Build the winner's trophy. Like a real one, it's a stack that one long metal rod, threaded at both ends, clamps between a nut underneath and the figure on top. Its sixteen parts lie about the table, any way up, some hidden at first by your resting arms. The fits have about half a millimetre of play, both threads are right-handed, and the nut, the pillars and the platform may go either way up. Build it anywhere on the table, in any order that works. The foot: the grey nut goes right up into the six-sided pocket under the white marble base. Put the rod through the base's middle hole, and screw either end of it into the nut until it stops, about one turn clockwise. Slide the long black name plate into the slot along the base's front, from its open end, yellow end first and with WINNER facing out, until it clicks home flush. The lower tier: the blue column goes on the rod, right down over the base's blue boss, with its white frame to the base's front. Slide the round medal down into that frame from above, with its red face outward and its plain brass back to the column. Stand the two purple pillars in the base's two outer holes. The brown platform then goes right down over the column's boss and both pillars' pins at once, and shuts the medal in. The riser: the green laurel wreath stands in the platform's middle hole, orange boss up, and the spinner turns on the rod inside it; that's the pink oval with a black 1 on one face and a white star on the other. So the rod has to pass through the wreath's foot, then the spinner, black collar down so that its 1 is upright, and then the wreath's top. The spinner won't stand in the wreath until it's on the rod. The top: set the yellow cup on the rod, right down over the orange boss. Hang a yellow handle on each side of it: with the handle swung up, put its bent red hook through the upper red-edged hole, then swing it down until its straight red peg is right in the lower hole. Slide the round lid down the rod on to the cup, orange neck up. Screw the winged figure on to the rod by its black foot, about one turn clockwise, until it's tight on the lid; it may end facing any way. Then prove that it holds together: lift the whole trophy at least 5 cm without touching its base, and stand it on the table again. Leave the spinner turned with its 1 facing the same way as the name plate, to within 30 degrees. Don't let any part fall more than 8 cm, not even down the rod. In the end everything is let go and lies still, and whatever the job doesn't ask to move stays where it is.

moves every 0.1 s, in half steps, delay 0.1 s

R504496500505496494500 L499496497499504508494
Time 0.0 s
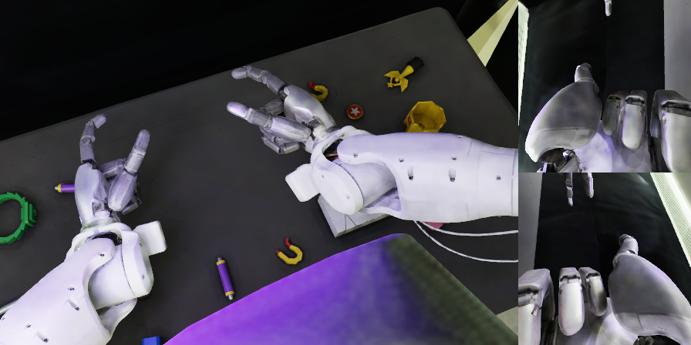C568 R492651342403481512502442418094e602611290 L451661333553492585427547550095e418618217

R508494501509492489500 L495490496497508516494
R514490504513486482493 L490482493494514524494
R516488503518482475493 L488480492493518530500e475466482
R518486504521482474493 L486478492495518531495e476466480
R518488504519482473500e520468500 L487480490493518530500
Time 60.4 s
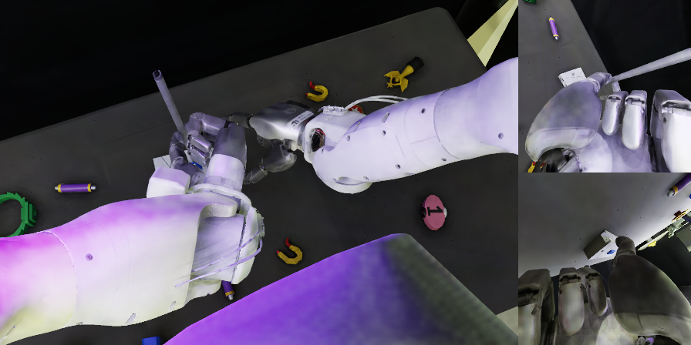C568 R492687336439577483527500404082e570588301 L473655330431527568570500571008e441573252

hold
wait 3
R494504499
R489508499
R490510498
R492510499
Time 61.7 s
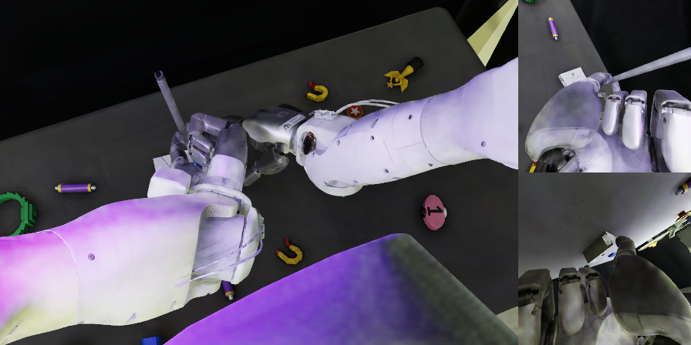C568 R489690336439577483527500404082e567591301 L473655330432527568571501571008e441573252

R495504498
R495506498
R496508498
R497506497
R495506496
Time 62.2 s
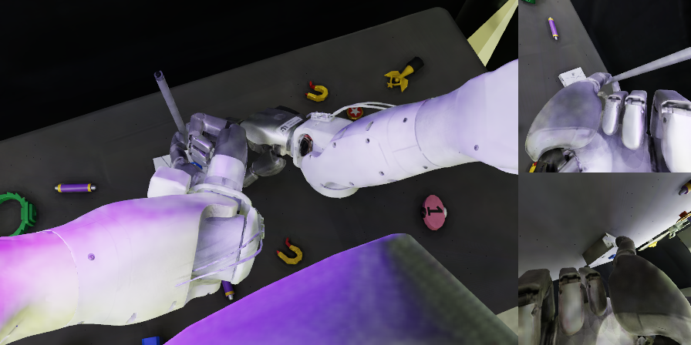C568 R488691335439577483527500404082e566592301 L473655330432527568571501571008e441573252

R495506498
R496506498
R496504498
R494504499
R494506499
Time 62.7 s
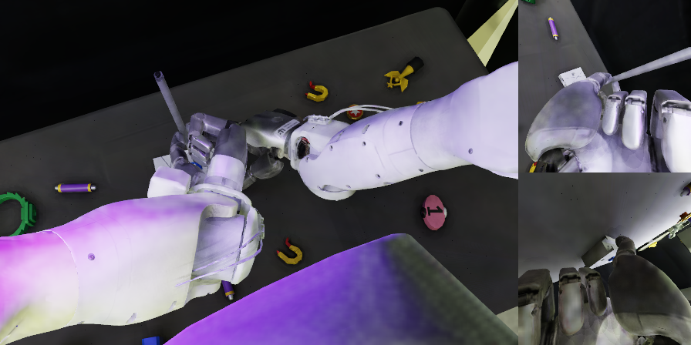C568 R487692335439577483528500404082e565594300 L473655330432527568571501571008e441573252

R496504498
R499502497499500502460
R500502500499500502460
R502502501500500500460
R501500498500500500460
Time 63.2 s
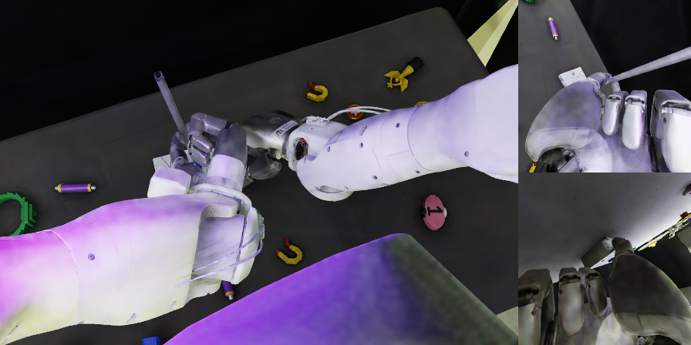C568 R486693335438576482528501404069e565594300 L473655330432527568571501571008e441573252

R501500498500500500460
hold
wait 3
L497502501494500504495
L497504503488500508495
L498502504492500503495
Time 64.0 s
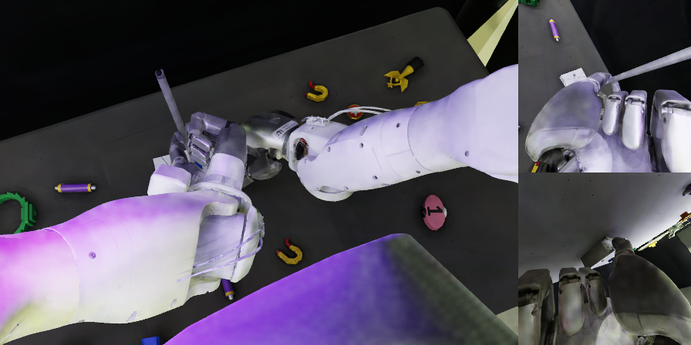C568 R487693335438577483528500404069e565594300 L472655331431528567571506571008e442573252

L500504500
L498506499
L500506500
L500506500
L500508500
